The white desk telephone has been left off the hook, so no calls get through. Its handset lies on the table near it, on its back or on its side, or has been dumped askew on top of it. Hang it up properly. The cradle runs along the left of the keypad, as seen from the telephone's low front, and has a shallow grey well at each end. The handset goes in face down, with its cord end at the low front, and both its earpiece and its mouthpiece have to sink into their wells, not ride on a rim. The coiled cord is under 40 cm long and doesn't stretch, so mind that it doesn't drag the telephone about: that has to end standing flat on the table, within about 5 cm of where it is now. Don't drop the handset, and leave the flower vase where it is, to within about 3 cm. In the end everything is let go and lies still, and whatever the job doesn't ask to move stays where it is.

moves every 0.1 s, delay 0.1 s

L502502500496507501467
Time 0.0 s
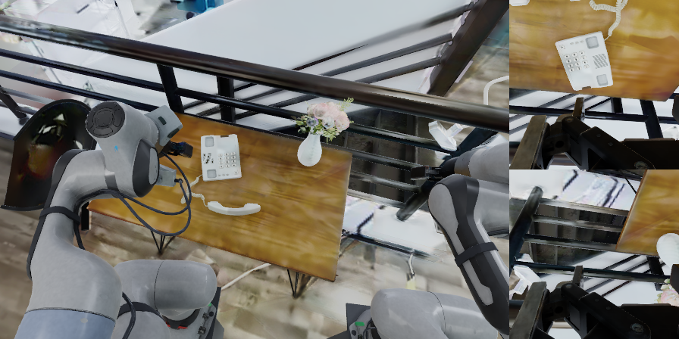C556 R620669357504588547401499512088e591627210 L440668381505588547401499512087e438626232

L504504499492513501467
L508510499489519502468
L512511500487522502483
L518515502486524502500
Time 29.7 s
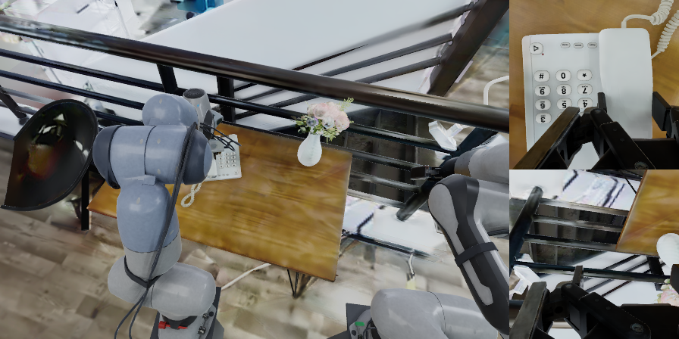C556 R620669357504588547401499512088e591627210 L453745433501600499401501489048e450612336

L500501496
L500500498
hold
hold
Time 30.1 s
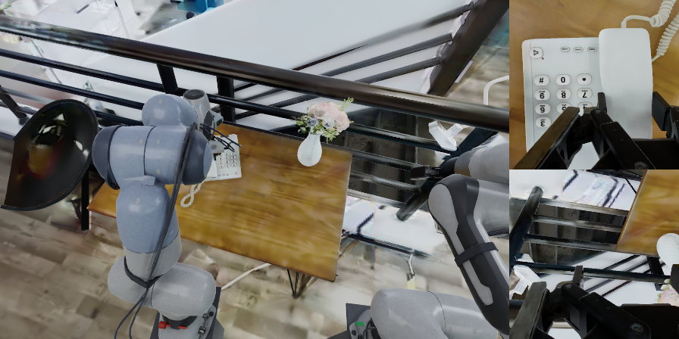C556 R620669357504588547401499512088e591627210 L453746432501600499401501489048e450612336

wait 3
L500504504501500501490
L501508507502500501490
L501508507
L501511508
L500514508
L500515509
L499516509
L499516510
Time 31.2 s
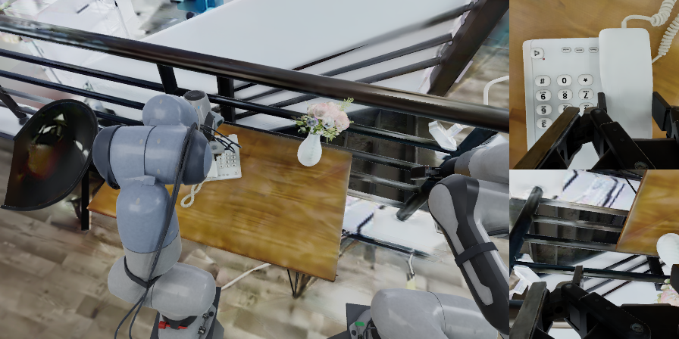C556 R620669357504588547401499512088e591627210 L453747432501600499401501489048e450612336

L499516510
L499515510
L500515511
L500514511
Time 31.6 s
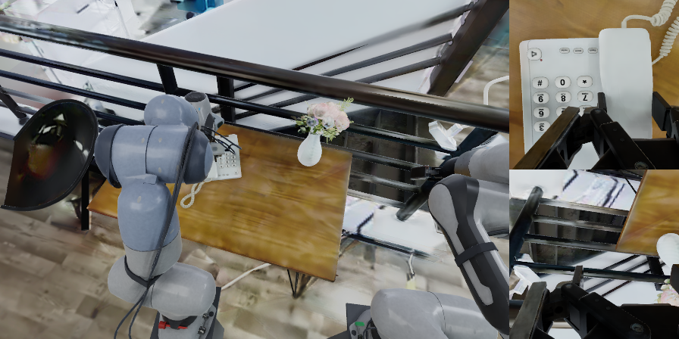C556 R620669357504588547401499512088e591627210 L453748432500600499401500489048e451613337

L500514511
L499513511
L499513512
L499513512
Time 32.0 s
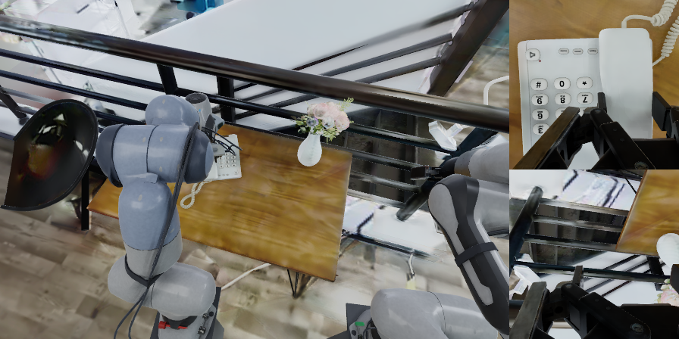C556 R620669357504588547401499512088e591627210 L453750432500600499401500489048e451613338

L499513512
L500512512
L500511512
L500510512
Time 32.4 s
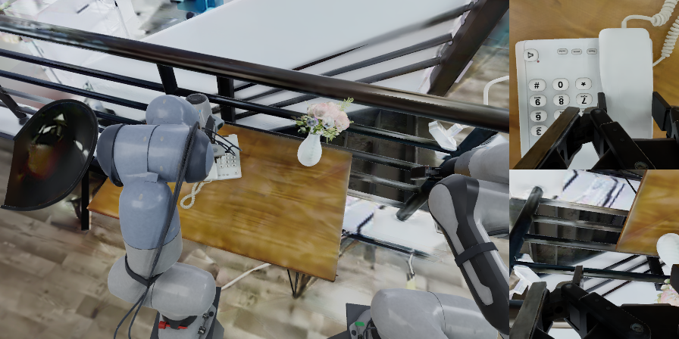C556 R620669357504588547401499512088e591627210 L453750432500600499401500489048e451614339

L500510512
L500510512
L500509511
L500507509
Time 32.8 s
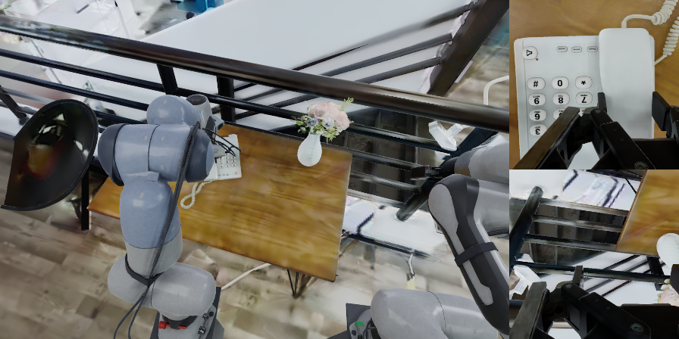C556 R620669357504588547401499512088e591627210 L453751433500600500401500489048e451614339

L500506509
L500506508
L500506508
L500507508
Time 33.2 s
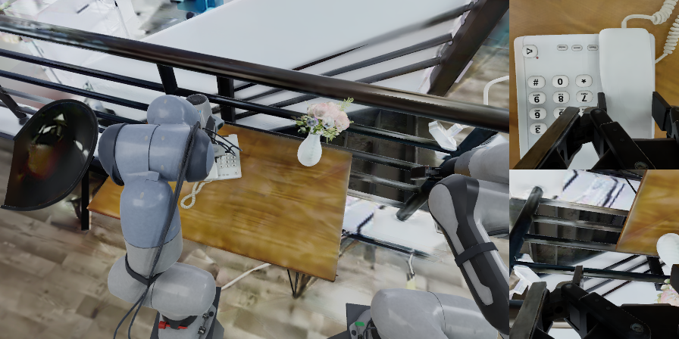C556 R620669357504588547401499512088e591627210 L453752434500600501401500489048e451615340

L500505504
hold
L500500500
hold
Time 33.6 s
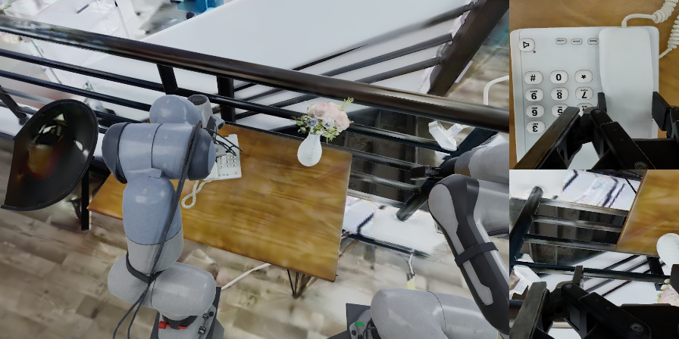C556 R620669357504588547401499512088e591627210 L453753435500600501401500489048e452616342

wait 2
L500500500500500500517
L500500500500500500517
L500500500500500500517
L500500500500500500514
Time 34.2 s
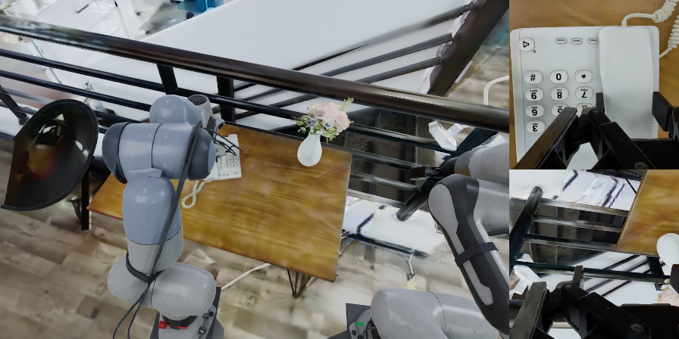C556 R620669357504588547401499512088e591627210 L453753436500600501401500489058e452616342

L500498497
L500496496
L500495495
L500494495
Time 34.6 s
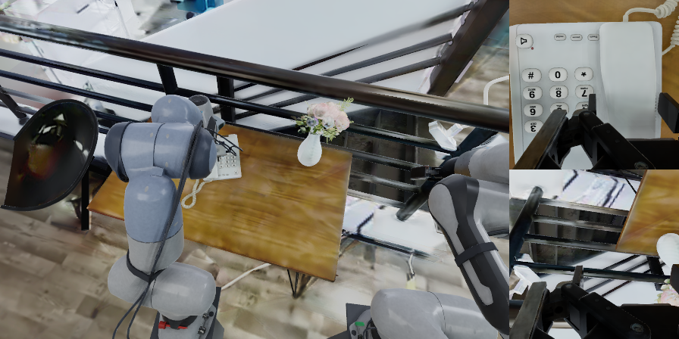C556 R620669357504588547401499512088e591627210 L453754436500600501401500489065e452617343

L500494495
L500494495
L500495495
L500496494
L500481494
L501466494
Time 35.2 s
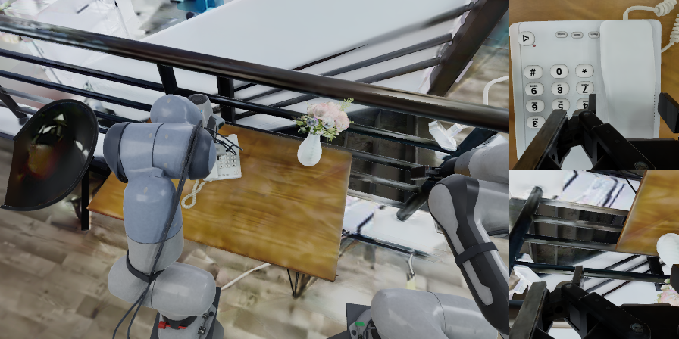C556 R620669357504588547401499512088e591627210 L453753437500600501401500489065e451616341

L503448495
L504436497
L505430498
L506429501
